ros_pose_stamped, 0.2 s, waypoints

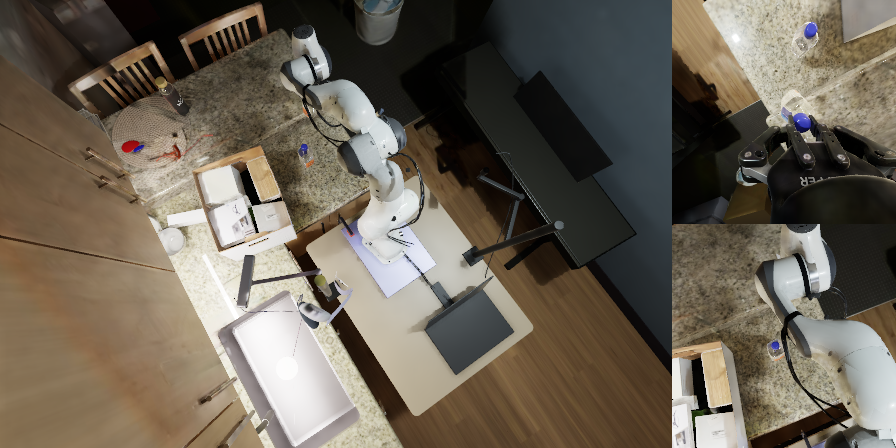R 639 -50 323, 2 1 -100, 50 87 2, 31. Camera -165 346 1631, 19 -13 -97, -55 -83 0
pose: {position: {x: 0.6393, y: -0.0497, z: 0.3232}, orientation: {x: 0.260, y: 0.966, z: 0.007, w: 0.009}}
gripper: {position: 0.0312}

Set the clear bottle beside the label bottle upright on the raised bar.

pose: {position: {x: 0.6898, y: -0.0281, z: 0.3206}, orientation: {x: 0.297, y: 0.955, z: -0.001, w: -0.005}}
gripper: {position: 0.0000}
